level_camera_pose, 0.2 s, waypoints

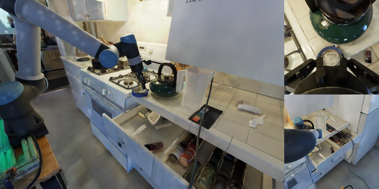R 10 318 703, 29 95 10, 31 0 -95, 43. Camera 570, 1 48 88, 100 -2 0
R503580426529595510531500405043

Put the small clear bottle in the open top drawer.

R501568423529595510532500405003
